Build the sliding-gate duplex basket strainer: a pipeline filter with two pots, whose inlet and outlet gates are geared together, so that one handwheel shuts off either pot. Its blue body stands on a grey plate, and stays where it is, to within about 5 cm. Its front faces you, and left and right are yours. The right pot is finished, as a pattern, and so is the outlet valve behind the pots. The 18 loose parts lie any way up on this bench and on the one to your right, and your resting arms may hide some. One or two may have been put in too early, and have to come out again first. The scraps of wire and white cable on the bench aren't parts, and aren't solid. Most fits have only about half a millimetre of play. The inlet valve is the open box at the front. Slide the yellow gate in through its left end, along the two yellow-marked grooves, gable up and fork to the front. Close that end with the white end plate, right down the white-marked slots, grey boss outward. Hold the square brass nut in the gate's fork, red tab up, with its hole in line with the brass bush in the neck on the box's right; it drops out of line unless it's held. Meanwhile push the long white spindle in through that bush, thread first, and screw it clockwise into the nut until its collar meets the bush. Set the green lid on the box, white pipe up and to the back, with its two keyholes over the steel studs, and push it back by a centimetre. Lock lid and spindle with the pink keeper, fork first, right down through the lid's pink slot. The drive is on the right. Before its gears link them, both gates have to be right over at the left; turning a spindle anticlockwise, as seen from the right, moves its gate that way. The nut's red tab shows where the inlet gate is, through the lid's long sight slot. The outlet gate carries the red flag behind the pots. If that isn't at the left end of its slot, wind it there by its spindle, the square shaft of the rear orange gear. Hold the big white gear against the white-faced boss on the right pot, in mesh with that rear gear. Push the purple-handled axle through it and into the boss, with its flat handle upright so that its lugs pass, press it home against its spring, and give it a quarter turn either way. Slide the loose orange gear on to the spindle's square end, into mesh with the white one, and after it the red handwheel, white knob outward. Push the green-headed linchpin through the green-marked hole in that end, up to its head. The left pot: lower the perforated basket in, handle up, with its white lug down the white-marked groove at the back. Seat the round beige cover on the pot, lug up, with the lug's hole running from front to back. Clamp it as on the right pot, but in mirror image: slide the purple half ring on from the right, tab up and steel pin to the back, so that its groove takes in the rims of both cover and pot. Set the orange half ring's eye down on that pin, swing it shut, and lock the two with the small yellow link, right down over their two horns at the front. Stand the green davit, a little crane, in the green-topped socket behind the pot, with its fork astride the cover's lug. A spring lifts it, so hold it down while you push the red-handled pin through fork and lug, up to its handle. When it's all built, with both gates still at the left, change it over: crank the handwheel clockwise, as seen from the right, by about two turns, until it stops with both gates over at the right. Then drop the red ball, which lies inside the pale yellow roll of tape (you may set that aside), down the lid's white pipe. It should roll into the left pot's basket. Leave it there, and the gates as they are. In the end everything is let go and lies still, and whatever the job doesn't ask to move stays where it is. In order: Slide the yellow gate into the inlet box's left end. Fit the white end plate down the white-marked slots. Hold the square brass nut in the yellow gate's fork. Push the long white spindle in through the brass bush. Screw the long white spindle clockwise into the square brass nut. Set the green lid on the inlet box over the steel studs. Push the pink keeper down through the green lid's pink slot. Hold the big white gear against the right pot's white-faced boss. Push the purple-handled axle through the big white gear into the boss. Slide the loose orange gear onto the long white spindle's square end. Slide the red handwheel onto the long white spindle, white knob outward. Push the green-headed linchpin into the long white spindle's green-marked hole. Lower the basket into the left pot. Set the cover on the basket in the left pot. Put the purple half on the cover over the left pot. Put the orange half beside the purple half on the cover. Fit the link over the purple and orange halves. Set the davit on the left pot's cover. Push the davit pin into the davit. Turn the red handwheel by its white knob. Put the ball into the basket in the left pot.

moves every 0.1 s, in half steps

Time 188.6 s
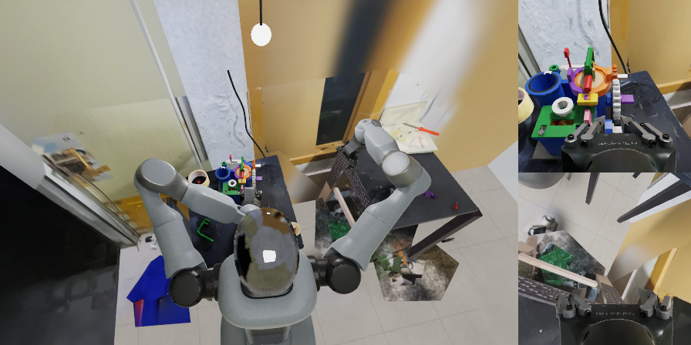C557 R597789452488598516440480578082e606674359 L483773408498563578600501501024e407675362

R553510506505498491500 L481476476493504495500e457468461
R570514512508496485500 L463472478489504489500e416470433
R582518511510494483500 L455464477489504489500
R553512506505496489500 L474482481491502493500
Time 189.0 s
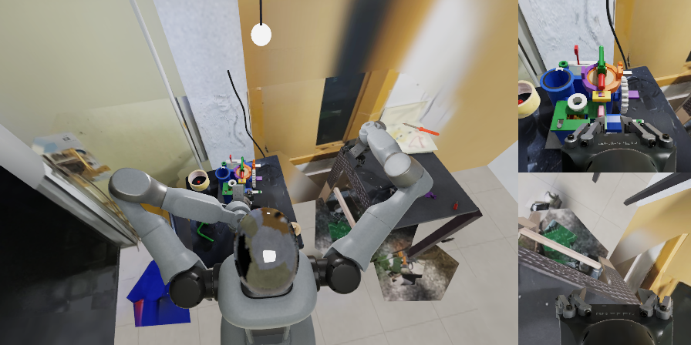C557 R607791455496597522435481574082e608674359 L477768403504568573600496498024e394671352

R555514504505498489500 L473482489491504491500
R570514512508494483500 L456482489484506488500
R582520511508494481500 L443476492484504484500
R555514504505498489500e513514494 L463484496491502489500
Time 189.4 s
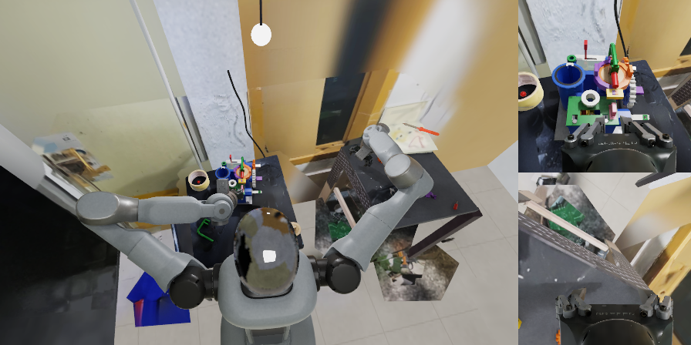C557 R619793458505596527429484569082e609676358 L468764401513575565599486495024e374676332

R555514504507498489500e515514492 L462490498491502491500
R568516512510494485500 L447490498484504488500e433560405
R577522507508492481500 L434484504482502484500e436572395
R554516500505496487500 L459486509491500489500
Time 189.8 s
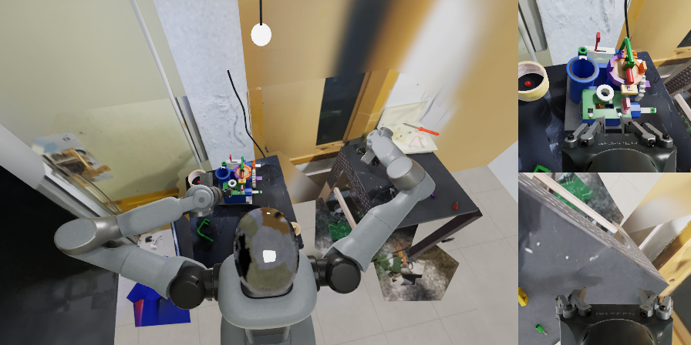C557 R631795460514593534424488564082e611678358 L459763400522580556597478494024e362687315

R555514504507496487500 L457490511491500489500
R568518510510494483500 L446494502484506486500
R579524505510494481500 L429492510482502484500
R579524505510492479500 L431494510482502484500
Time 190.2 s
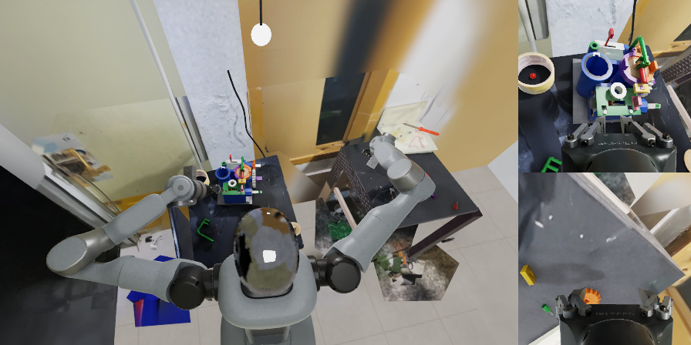C557 R642798464522588543419493558082e612681358 L448762399532583545594467493024e358693304

R573522506510492479500 L435498512484502486500
R563520503508494483500 L445500510484500488500
R546516499507496487500 L461500509489500491500
R540512499505498489500 L450502504489500493500e563310489
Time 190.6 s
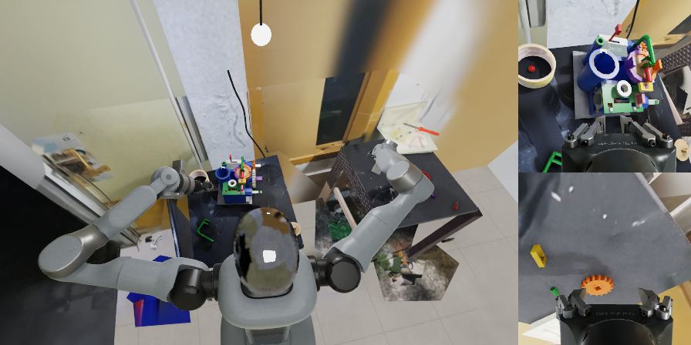C557 R652800466529582550415498553082e613684358 L443761400542583536590457492024e361681300

R536514498505496489500 L442504505489498495500e572336498
R536512498505496489500 L448506504492496497500
R530512495503498492500 L472506501492498497500
R526510495501500494500 L482504500494500497500e545440521
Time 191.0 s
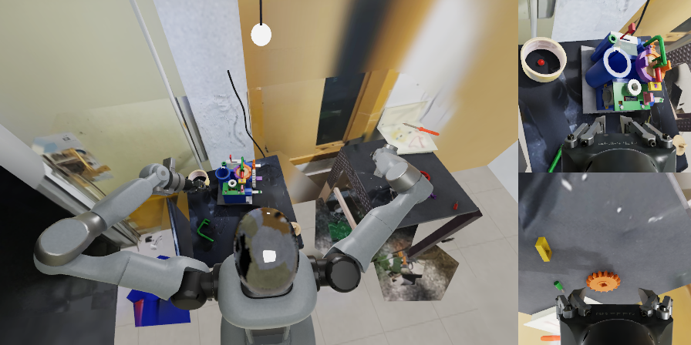C557 R656802467533578553413502550082e613686359 L437762400545584531588454496024e372659301

R524508495501500494500 L484504502496502498500e541450521
R524506497503500494500 L482508500496500498500
R522508495 L486506502496500498500
R521508494502500496500 L488504499496500496500e533466522
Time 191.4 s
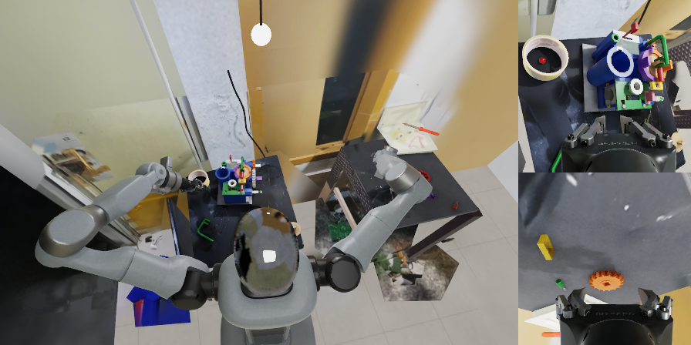C557 R658802467534576556413503549082e613687359 L435762400548583528587451496024e377653304

R522506495501500494500 L488504499496500498500e539462524
R515506494 L488506499
R511504495 L494504501
R512500497
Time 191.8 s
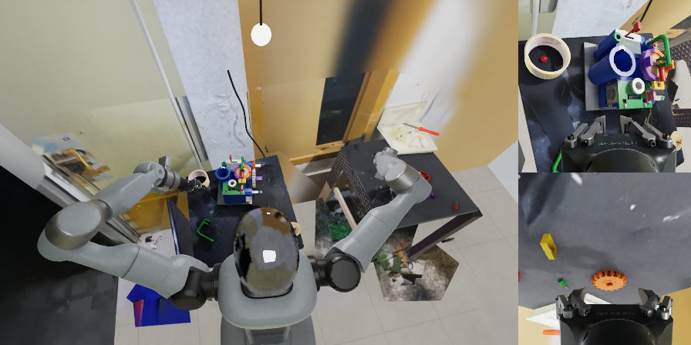C557 R660803467535575556413505549082e613687359 L433762400548583527587451497024e382648306

R511500495
R507502495
R504502498
R504502498
R504502498
R504500498
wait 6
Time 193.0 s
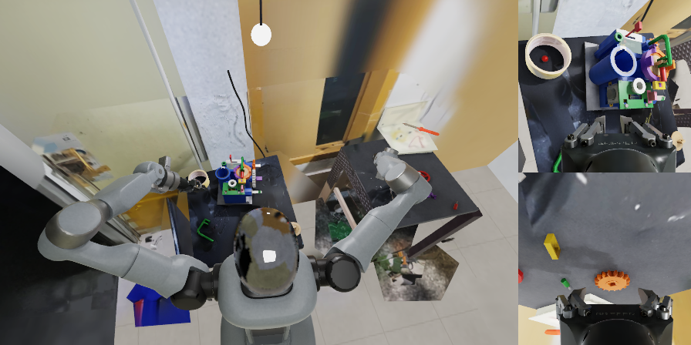C557 R661803467536575556413505549082e612688360 L433763400548584527587451497024e382648307

hold
R503508508502514500500
R504516516502528498500
R495520527500532496500
R497518529502532496500
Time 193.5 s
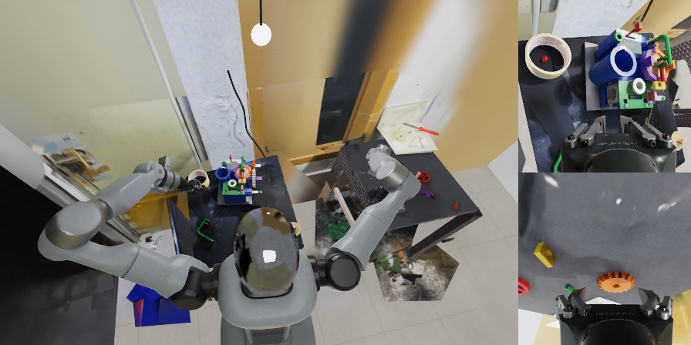C557 R662806469548574547425506566082e608693366 L433763400548584527587451497024e382648307

R501518528502532496500
R503520524502532496500
R507522527502518498500
R517526524
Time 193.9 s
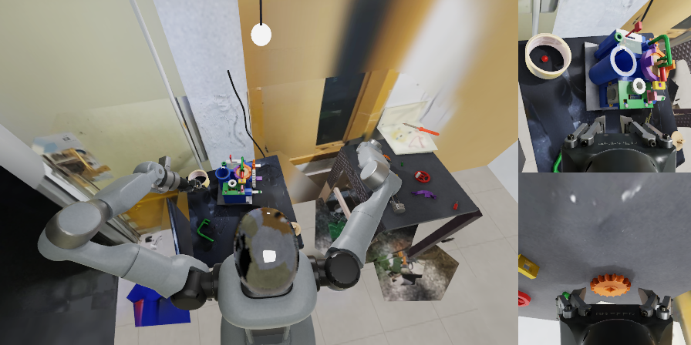C557 R664810473557573538438507578082e600704373 L433763400548584527587451497024e382648307

R522520514
R511514511
R501508510
R501508506
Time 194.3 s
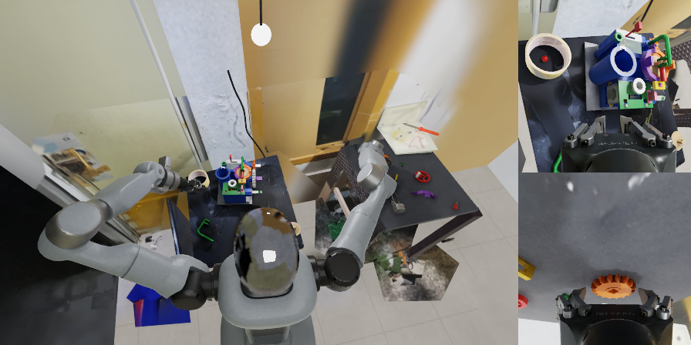C557 R667813475557572538439507579082e599709374 L433763400548584527587451497024e382648307

R498506504
R496504504
R494504505500498500470
R494504505500498500470
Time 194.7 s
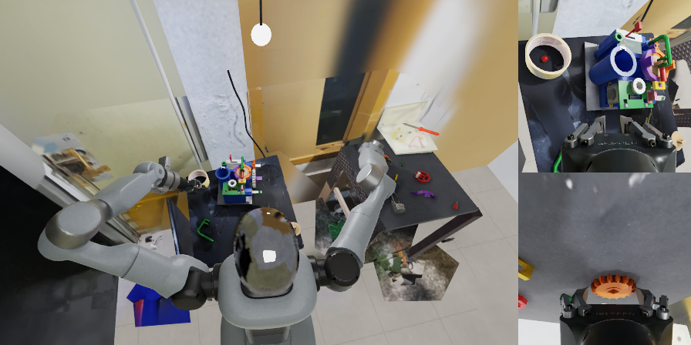C557 R667813475557572538439507579071e599710374 L433763400548584527587451497024e382648307

R494504503500498500479
R494504503500498502485
R494504501500498502484
R496504500500500500484
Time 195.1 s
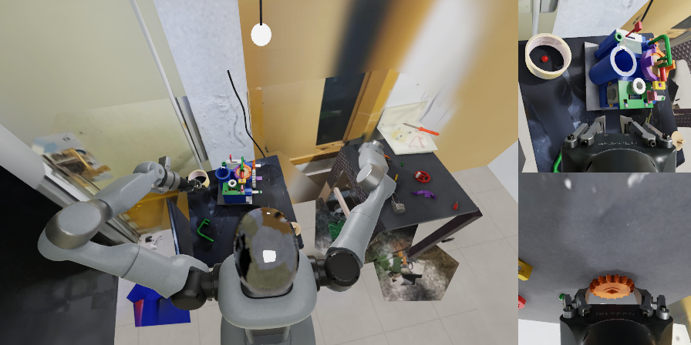C557 R667813475557572539438506578069e599710374 L433763400548584527587451497024e382648307

R496494500
R496486500
R496446502
R502412500
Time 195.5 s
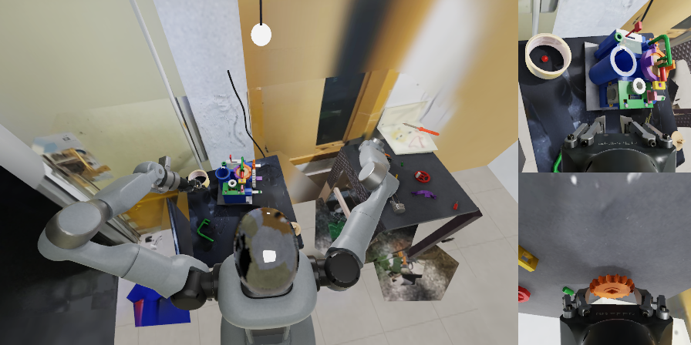C557 R667806475558572538439507579069e600705373 L433763400548584527587451497024e382648307

R500436504
R496482502
R496508496
R498504498
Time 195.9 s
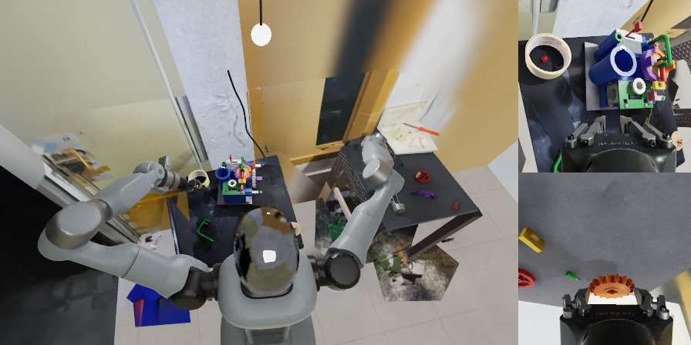C557 R667801475557572539439506579069e601699372 L433763400548584527587451497024e382648307

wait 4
R497502494498500504490e506494495
R494504481501500512490e520482484
R486502467505502522490e538462465
R470504453506502532490e554452447
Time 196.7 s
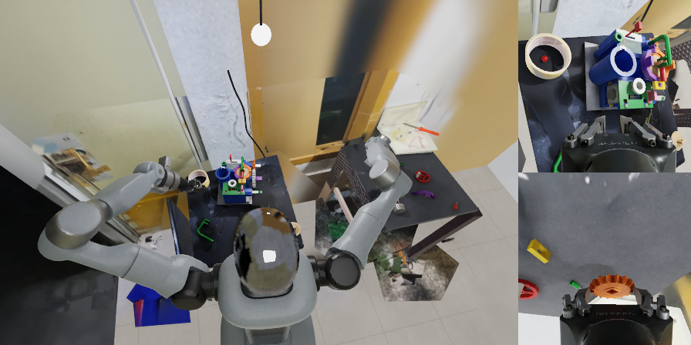C557 R664802470549577539439499579069e607695367 L433763400548584527587451497024e382648307

R441504446509502541490e565446432
R409500444512500549490e569448418
R374492452514496553490e570456407
R348480457519494556490e567470402
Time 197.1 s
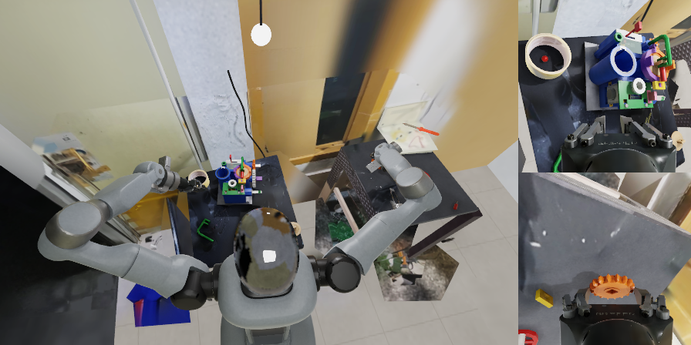C557 R645801460521586547443471577069e620686351 L433763400548584527587451497024e382648307

R329466465521492556490e561482402
R330452471520490550490e552494409
R343446480519488544490e540504425
R372448487516490534490e530508442
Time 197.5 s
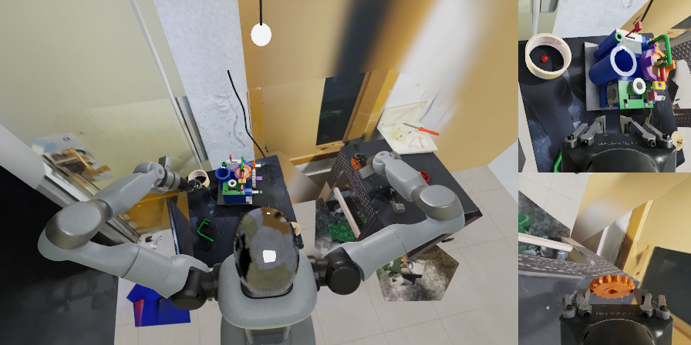C557 R614793454489581558453444568069e629685334 L433763400548584527587451497024e382648307

R420464491508494521490e516508466
R466480498505496509490e507504487
R490490503
hold
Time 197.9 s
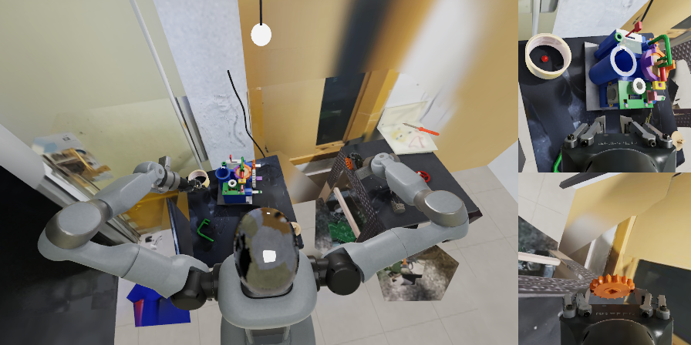C557 R607790453482578560455439566069e631685330 L433763400548584527587451497024e382648307

hold
R498498502
R498498502
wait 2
R488500503e498498504
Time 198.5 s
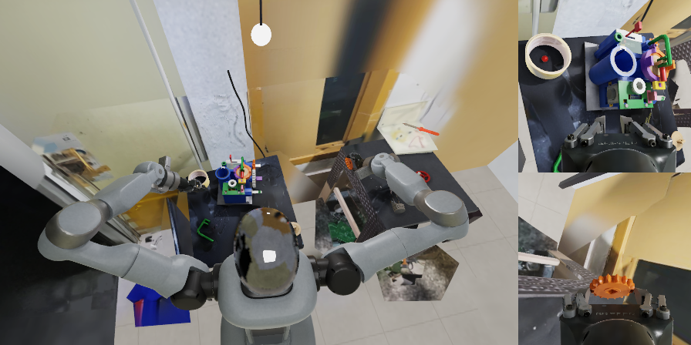C557 R606789453482578560455439565069e631685331 L433763400548584527587451497024e382648307

R454508505503496506490e495500513
R406516505507490511490e491502523
R365526497510488515490e488506534
R327534484510484521490e483512542
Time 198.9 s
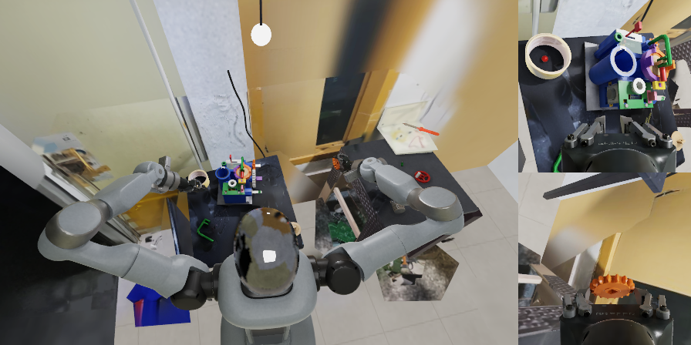C557 R586792455472571565457431558069e629686336 L433763400548584527587451497024e382648307

R299536467513480527490e480518551
R286534446512482531490e478526553
R280528423510482535490e476532555
R282516406508484537490e474538555
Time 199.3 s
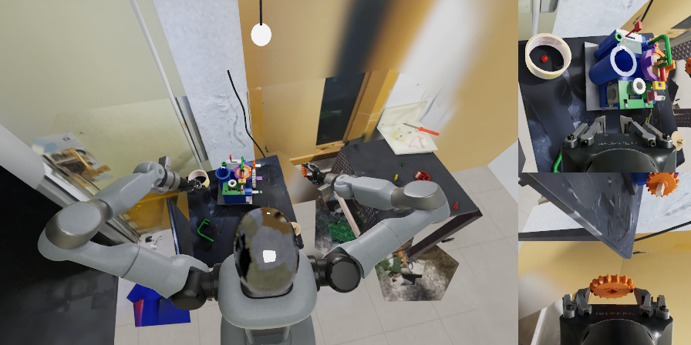C557 R543796445450554567470416545069e625692346 L433763400548584527587451497024e382648307

R298506390506486536490e474544553
R316490384506488536490e473548547
R342480383502490536490e475550541
R371474392500492532490e478546535
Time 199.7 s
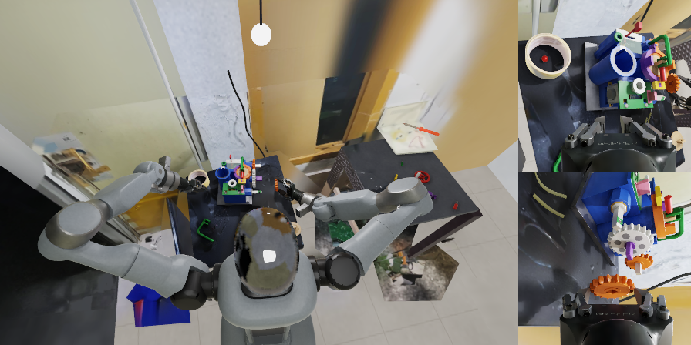C557 R509792424434536566489408539069e620701355 L433763400548584527587451497024e382648307

R401472409501496526490e481542526
R429474430500498520490e484534520
R459486454497498512490e491520511
R482494482e496508504
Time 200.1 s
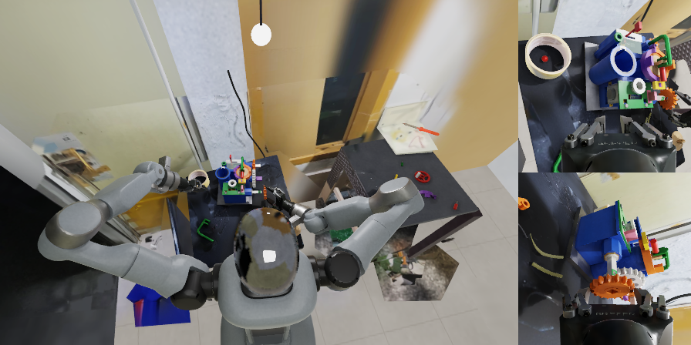C557 R497788412429527565500408538069e617707359 L433763400548584527587451497024e382648307

R496498496
hold
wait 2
R498502504514502500490
R497502508527504503490
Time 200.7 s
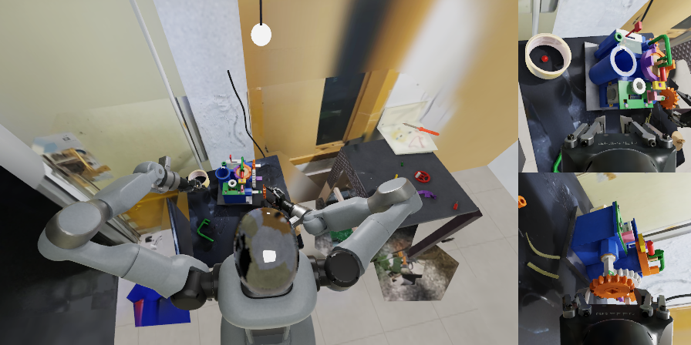C557 R496787412429521567501405531069e616708360 L433763400548584527587451497024e382648307

R492510503514502500490
R490508501e469494530
R488498503e469482530
R488498499
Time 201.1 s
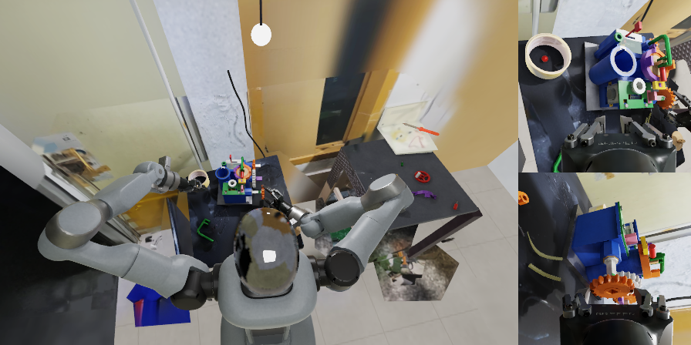C557 R495788412430519568502404528069e612709364 L433763400548584527587451497024e382648307

R490500501
R490500501e476490521
R488500501e472488523
R488500499
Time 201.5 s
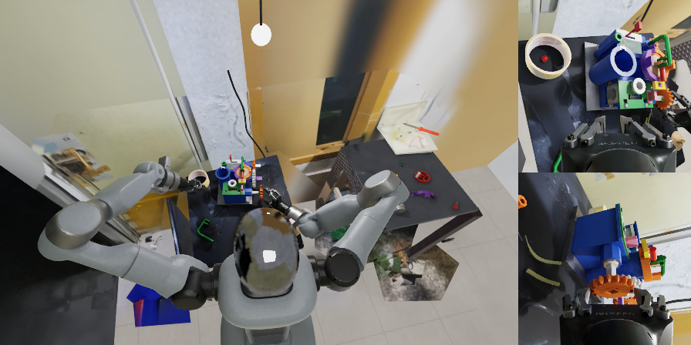C557 R493788412430519569501404528069e607708368 L433763400548584527587451497024e382648307

R492500501
R490500501
R488500501e472488519
R490500501e470482522
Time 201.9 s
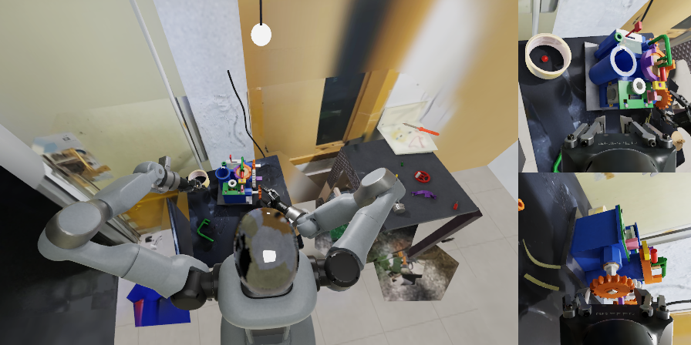C557 R491788413430519569502404528069e605707370 L433763400548584527587451497024e382648307

R490500499498498500490
R490500501
R490500501
R490500501498500500490e478486515
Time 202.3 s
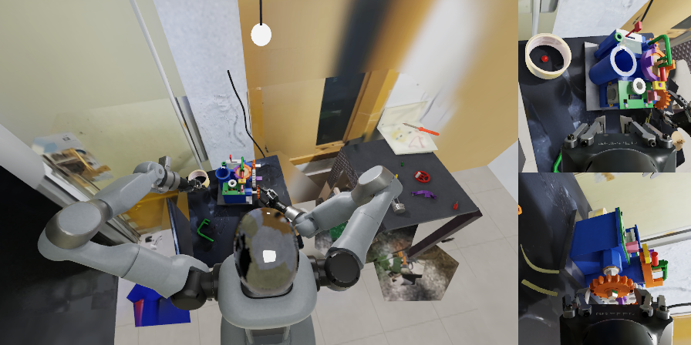C557 R489788413430520568502405530069e602706372 L433763400548584527587451497024e382648307

R490500501e474484517
R490498499
R490500499
R490500501
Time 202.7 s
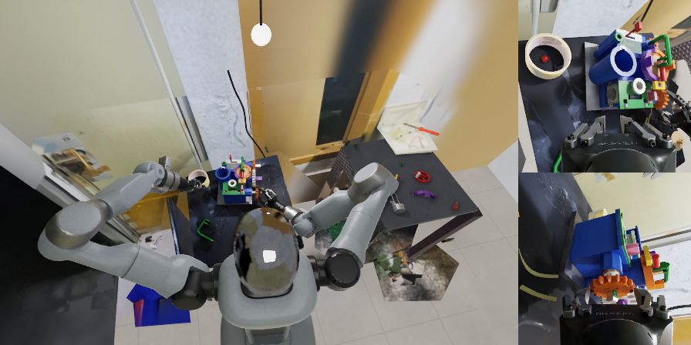C557 R487788412430520568502405530069e598705374 L433763400548584527587451497024e382648307

R490500501e479488512
R490500501e475486513
R488500499
R492500501
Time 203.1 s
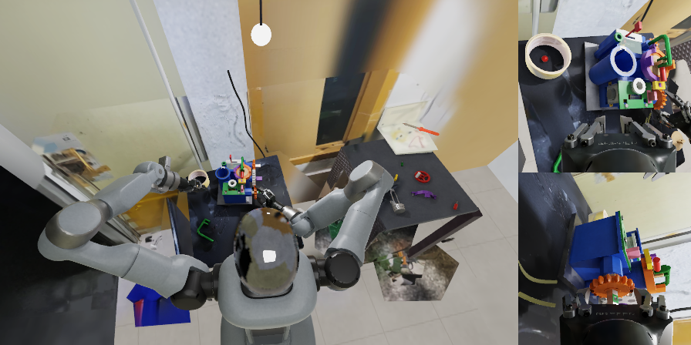C557 R486788412430520568502405530069e595704376 L433763400548584527587451497024e382648307

R492500501
R492500501e479488510
R492500501e475486511
R490500501
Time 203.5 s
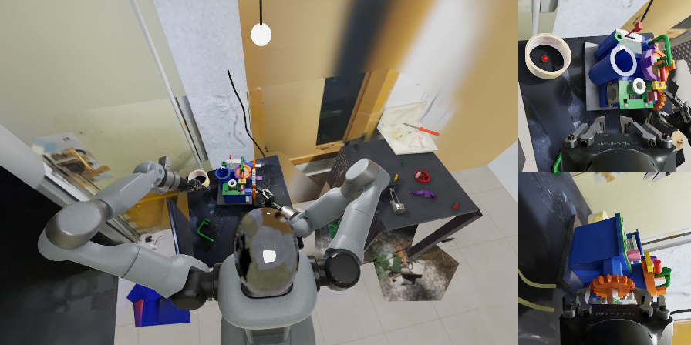C557 R484788412430520568502405530069e592703378 L433763400548584527587451497024e382648307

R494500501
hold
hold
hold
R498498500498500500514
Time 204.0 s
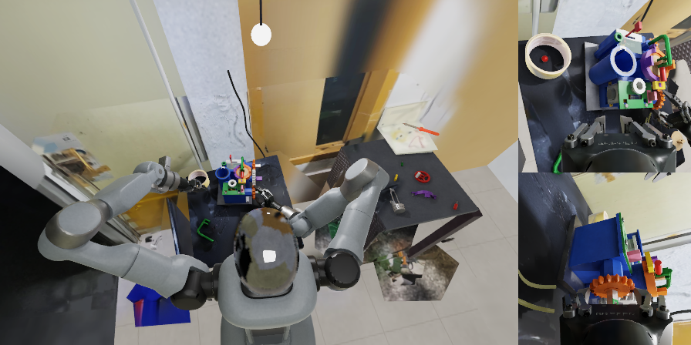C557 R484788412430520568502405530069e591703378 L433763400548584527587451497024e382648307

R498498500498500500510
R498498500500500500508
hold
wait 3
R515498488
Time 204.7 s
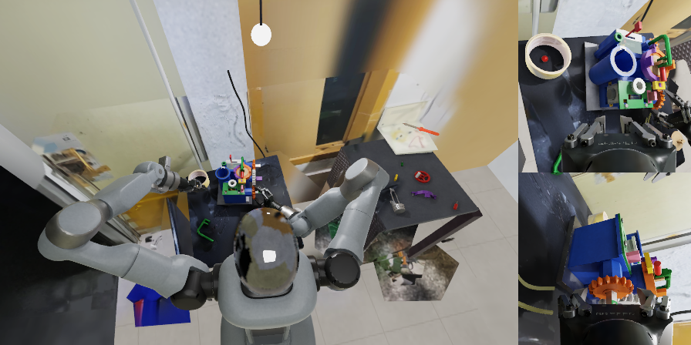C557 R484788412430520568502405530078e592702377 L433763400548584527587451497024e382648307

R527494475
R547468456
R560442445e548436464
R565444468500500500509e546426459
